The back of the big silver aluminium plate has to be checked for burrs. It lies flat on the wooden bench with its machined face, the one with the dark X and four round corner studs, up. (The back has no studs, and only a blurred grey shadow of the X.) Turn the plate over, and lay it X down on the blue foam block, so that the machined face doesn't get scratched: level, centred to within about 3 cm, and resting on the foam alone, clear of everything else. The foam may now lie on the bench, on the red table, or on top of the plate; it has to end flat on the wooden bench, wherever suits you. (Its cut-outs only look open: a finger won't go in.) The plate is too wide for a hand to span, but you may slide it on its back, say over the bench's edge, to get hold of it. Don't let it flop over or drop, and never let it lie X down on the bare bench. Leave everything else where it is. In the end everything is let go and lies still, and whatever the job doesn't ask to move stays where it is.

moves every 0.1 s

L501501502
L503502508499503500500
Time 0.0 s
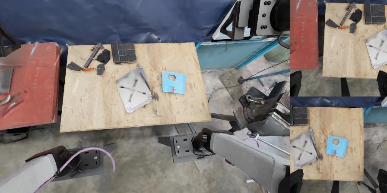C573 R564562312495586550600501509090 L422563297495588547600500510090

L506505518498507501500
L511509531496511501500
L517512543496515502500
L523515552496518503500
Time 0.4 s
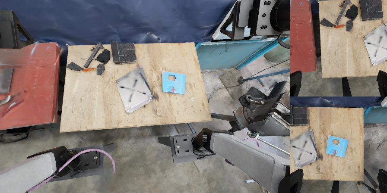C573 R564562312495586550600501509090 L426568306500591541600500499090

L531521558496521503500
L540527562496524504500
L549535564495526504500
L559543563495528505500
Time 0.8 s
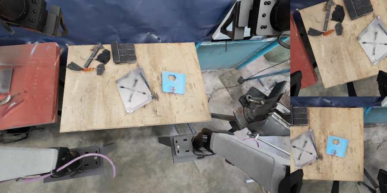C573 R564562312495586550600501509090 L441579325507594532596501474090

L568552560495529505500
L577560552495530506500
L583567544495531506500
L588573534495531506500
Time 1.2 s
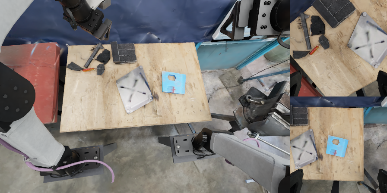C573 R564562312495586550600501509090 L467601340511597520583502444090

L589577523495531506500
L588581511495530506500
L584581500495529506500
L578580490495527505500
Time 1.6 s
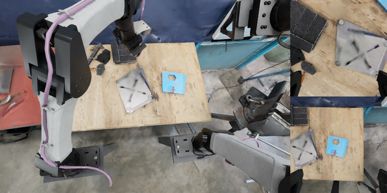C573 R564562312495586550600501509090 L496628342510599509560502420090

L570576483495525505500
L560571478496523505500
L549563476497520505500
L538553477497517504500
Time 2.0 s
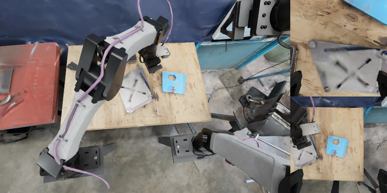C573 R564562312495586550600501509090 L517651334506600503539500408090

L527540482498513503500
L516527489498509502500
L507515494499505501500
L501508498499503501500
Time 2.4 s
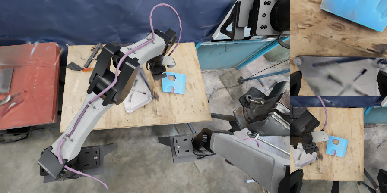C573 R564562312495586550600501509090 L523658330506600502531500405090

L498506498
L498506497
L498506497
L498506496
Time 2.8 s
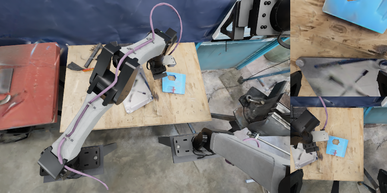C573 R564562312495586550600501509090 L524658331506600503530501405090

L496507495497501502500
L496507494497500502500
L497504495
L498501497
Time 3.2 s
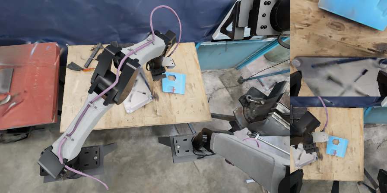C573 R564562312495586550600501509090 L523660330504600501529500404090

hold
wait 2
L501513498500501501500
L502528496500502501500
L502536496
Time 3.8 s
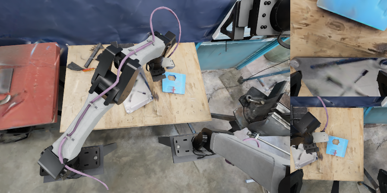C573 R564562312495586550600501509090 L523663330504600500529499404090

L500544497
L501542498
L502536500
L503526502
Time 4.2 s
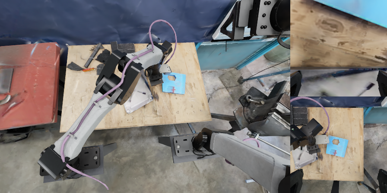C573 R564562312495586550600501509090 L521675328502600498529498404090

L504520503502502499500
L505516504503502498500
L504515504503501498500
L504514504502501498500
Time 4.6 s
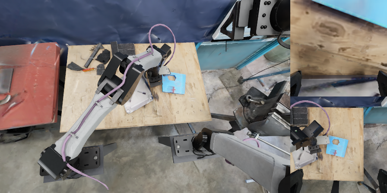C573 R564562312495586550600501509090 L522679329503600500529499404090

L502514502
L499515499
L499513500501501500500
L499511501
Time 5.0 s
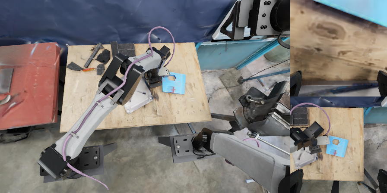C573 R564562312495586550600501509090 L521682328503600500528499404090

L499510500501501501500
L498510499
L498509498
L499506500
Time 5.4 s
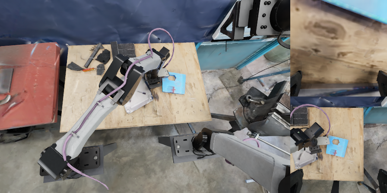C573 R564562312495586550600501509090 L521684328502600499528499404090

L501503501
L501502501
L501502501
L501502501
L501502501
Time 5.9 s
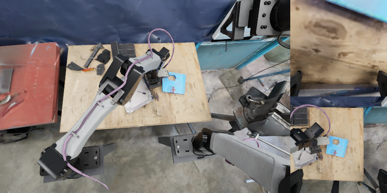C573 R564562312495586550600501509090 L521684328502600500528499404090

hold
hold
hold
hold
L493498498499500504500
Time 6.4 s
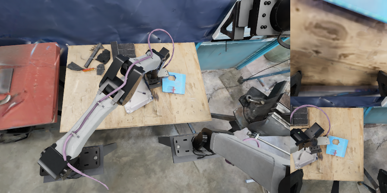C573 R564562312495586550600501509090 L521685328502600500528500404090

L485497496498500507500
L478497494497498510500
L473498491496496511500
R501506507498502501500 L471499491496494509500
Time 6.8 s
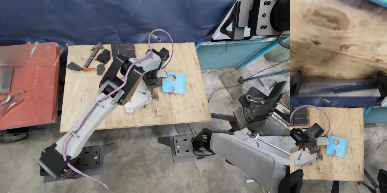C573 R564562312495586550600501509090 L518685328497600500528501404090

R502512513496505503500 L468499490496492508500
R504522523494508505500 L461499487495490509500
R506528528493511506500 L455497485494489510500
R506531530492512506500 L452498486494488511500
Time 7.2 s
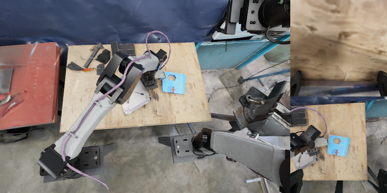C573 R565569319494589544600506502090 L514685326495600499532501405090

R507533529492514506500 L451498486495487510500
R507534527492514506500 L452498485495486509500
R507534526493514506500 L452498485496486508500
R507536524492515506500 L453498484495486507500
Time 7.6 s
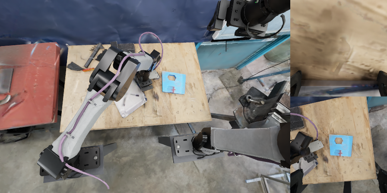C573 R566580328493593536599512490090 L505685324493600497540500408090

R508539522492515505500 L453498483495486507500
R508539520492515505500 L454498482495487506500
R508541518491515504500 L454498480495486506500
R509541517491516504500 L454497478495486506500
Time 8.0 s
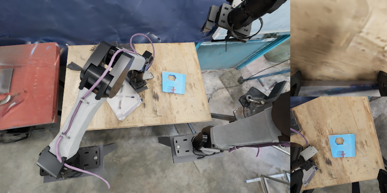C573 R568593334492596529596515476090 L497685321493600496549500413090

R508542516491515504500 L455497477495486506500
R508543513491515503500 L456497475495486506500
R508544511491515503500 L457497474495486505500
R508544509491515503500 L458497474495486505500
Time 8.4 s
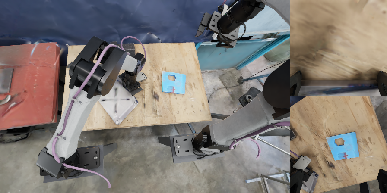C573 R569606339492597521591516462090 L488685317493600495557500418090

R508546506491515503500 L459497473495486505500
R507547504490516502500 L460497472495486505500
R507547502490515502500 L461496471494486505500
R506547500490515502500 L461496469494486505500
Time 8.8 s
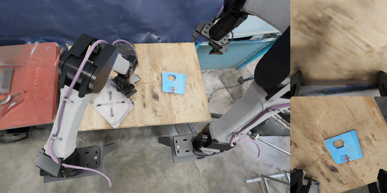C573 R570620342491599514585515449090 L480685313493600494565500424090

R506548498490515501500 L461496468494485505500
R506548496489515501500 L462496467494486504500
R506549494489515501500 L463496467495486504500
R506549492489515501500 L465496468495486504500
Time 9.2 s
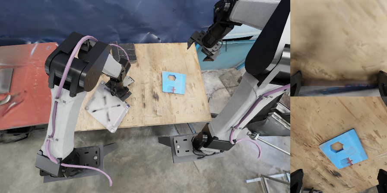C573 R571635342491599506577511438090 L472685308494600494572500431090

R506547491490515500500 L467495468495486503500
R506545488490514500500 L469495469495488503500
R505542486490513500500 L471495469495489503500
R504537486490511499500 L475494471495490503500
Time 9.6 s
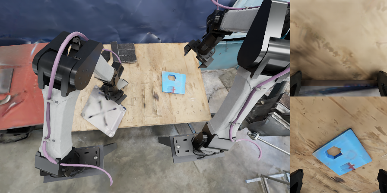C573 R572648341490599500569507428090 L466685303495600494578500438090

R504531487491510499500 L478494473495491503500
R504525488492508499500 L480494476495492503500
R504520488493507499500 L481494476494493503500
R504517488494506499500 L482494475494494503500
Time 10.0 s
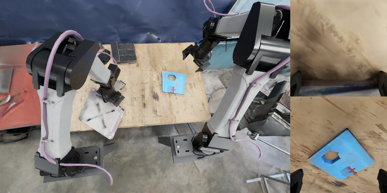C573 R572655340490599496564504424090 L463685301495600494581500441090

R504515488494505499500 L483494475493495503500
R504515487494505499500 L483494474493495504500
R503513486493504499500 L484494476493495504500
R503511486494503499500 L484493475493495503500
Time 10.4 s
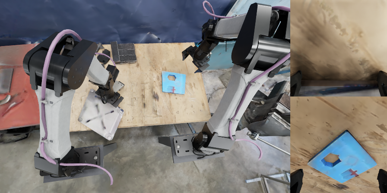C573 R572657340490599496562503422090 L462685299495600494581500442090

R503508487494502499500 L484493475493495503500
R503507487494501499500 L486494478494495503500
R503506487494501499500 L488494482495496502500
R503506487494501500500 L489495482494496502500
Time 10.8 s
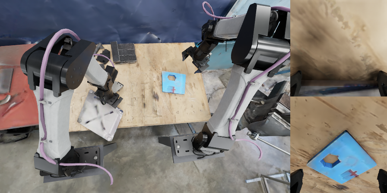C573 R572658339490599495562503421090 L461685298496600495582501443090

R503505488495501500500 L489495481494497503500
R502503490495501500500 L489494481493497503500
R500501493497501500500 L489494481493496503500
R499501495 L489494481493496503500
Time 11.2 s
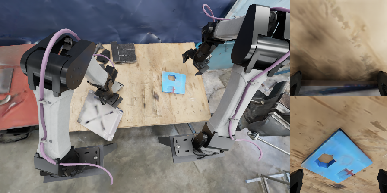C573 R573659337490599492561499420090 L461685298496600495582501443090

L489494481493497503500
L490495482494497503500
L493495486495498502500
L495497490496499502500
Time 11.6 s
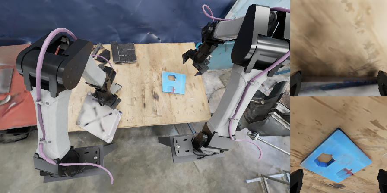C573 R573659336490599491560499420090 L458684295494599491584500445090

L498498493497499501500
L499500497
R500499502 L500500499
R500499502
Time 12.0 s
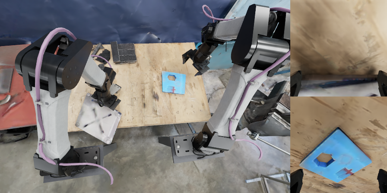C573 R573659336490599491560499420090 L458684294493599489584500446090

R500499502
R499499502
R499499502
R500499502
R500499502
R500499502
R500499502
R500499502
R500499502
hold
R500499502
hold
R500514504
R501529506
R502536508
R501541505
R501536505
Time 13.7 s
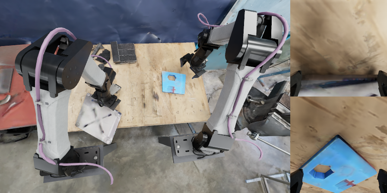C573 R573670336490599489560497420090 L458684294493599489584500446090

R501531507
R502523507
R501520506
R500517505
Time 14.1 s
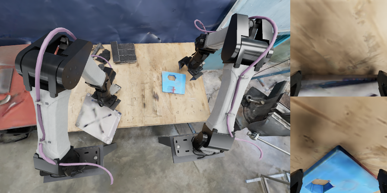C573 R573677337490599490560498420090 L458684294493599489584500446090

R500517504
R500516502
R499514502
R498513501
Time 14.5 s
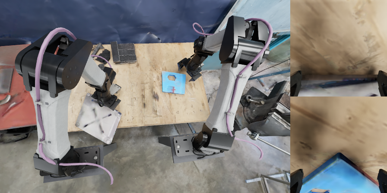C573 R573680337490599491560499420090 L458684294493599489584500446090

R497512501
R496512499
R497510499
R497508498
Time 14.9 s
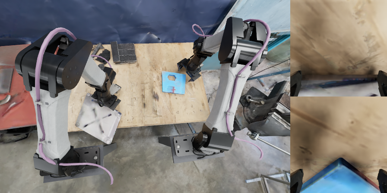C573 R573682338490599492560500420090 L458684294493599489584500446090

R497507497
R497507496
R497507496
R497507496
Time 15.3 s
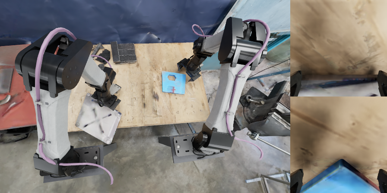C573 R573683338490599492560500420090 L458684294493599489584500446090

R497506495
R498503496
R499501498
hold
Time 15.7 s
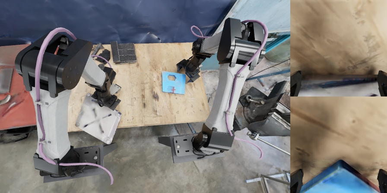C573 R572684337490599492560499420090 L458684294493599489584500446090

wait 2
R496499500501501500500 L503497504
R493498502503501500500 L506495509
R486497497503500500500 L508480512
R481495496504499499500 L510467515
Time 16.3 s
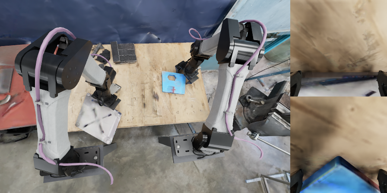C573 R570685335490599492560499420090 L458682294492599486584499446090

R486492499504499499500 L509469515
R485492497503498500500 L514464511504499499500
R486492497503498500500 L517463504505497500500
R485492494503498500500 L518459497505495500500
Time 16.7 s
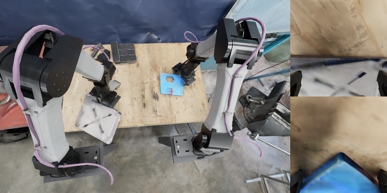C573 R565685332491599493561500421090 L459671294492599486586500449090

R481492491503498500500 L525467487505493501500
R479492490503498500500 L529478480505490502500
R478492490503498500500 L531487472504489503500
R477492490503498500500 L530494469504490504500
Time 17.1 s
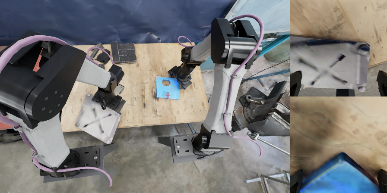C573 R558685326491599493564500423090 L466665284489598486589504455090

R477491490503498500500 L529497471505490504500
R476491489503498501500 L529499474507491504500
R483491496503499501500 L523499486507493502500
R483491496503499501500 L521500487508495502500
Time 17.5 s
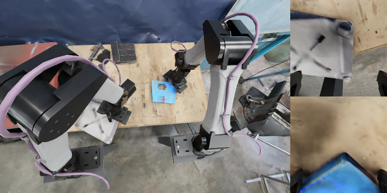C573 R552685320491599492566500425090 L471665271482597484591510460090

R482491495503499501500 L522502484509497503500
R477491490503498501500 L522504476508498505500
R482491495503498501500 L522503484508500503500
R481491496503499501500 L517504483508501504500
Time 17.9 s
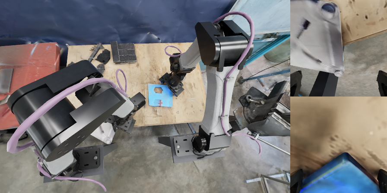C573 R546685315492599492568500427090 L475665262476596488590517460090

R481491496503500501500 L512506477508502506500
R477491491503499501500 L510508467508505509500
R471491486503499501500 L507510462508509512500
R468491484503499501500 L502510462509510514500
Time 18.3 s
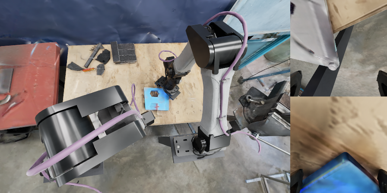C573 R539685309492599491570499428090 L477667251465594495583529453090

R474491490503501502500 L498507473508507511500
R473491490503501502500 L496506477510508511500
R470491489503502502500 L496505479512510511500
R476491494503502502500 L497504485510509509500
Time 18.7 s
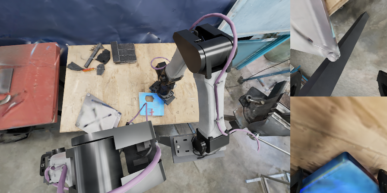C573 R531685302492599490571498430090 L475669241454588507573543446090

R472491490503500502500 L495504484511511510500
R500500500500500500500 L500500500500500500500
R500500500 L500500500500500500500
R504500504
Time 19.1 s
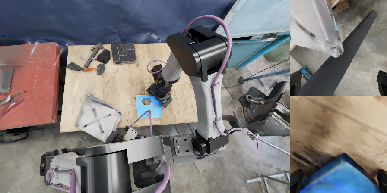C573 R528685299492599490572499430090 L472669240449585510570548447090

R503500504 L507500498500503498500
R502500504 L509500498500504497500
R502500504 L509500498500503497500
R502500504 L509500498500503497500
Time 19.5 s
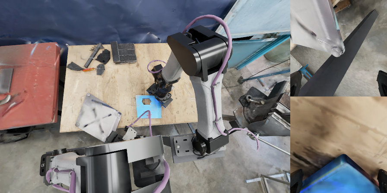C573 R528685299492599490571499430090 L472669239449585511569548446090

R502500504 L509500498500503497500
R502500503 L509500499500503497500
R503499502 L508501500500502497500
R503499501 L506501501
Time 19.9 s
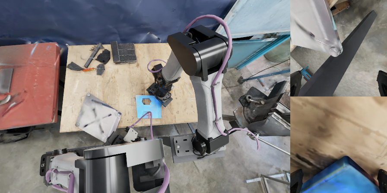C573 R529685300492599490572499430090 L473669239450586512569547445090

R502499500 L504501501
L503501500
L502501500
hold
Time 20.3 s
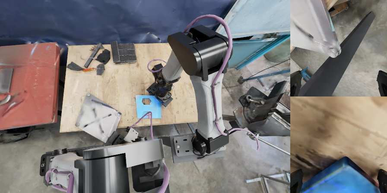C573 R529685300492599490572499430090 L474669239451587512569547445090

hold
hold
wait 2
R500494502 L500500497502503502500
R500489503501499500500 L501501494505506503500
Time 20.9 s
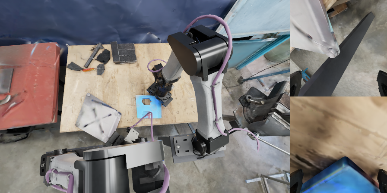C573 R529685300493599489572498430090 L475669238452587513568546443090

R496489500 L501502492508508505500
R490490498 L496502493510508507500
R483492494502498502500 L485502492513509512500
R477494491502498503500 L476502491516511515500
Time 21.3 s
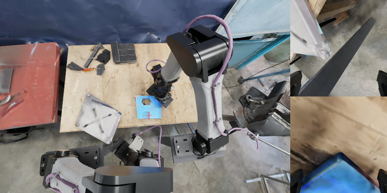C573 R528684297495599488573495432090 L478671234454585526560551438090

R474494489502499503500 L473501492519512517500
R473494491503500504500 L472500495521512516500
R475494495503501504500 L474499500523511515500
R476494497504501505500 L475498503524511514500
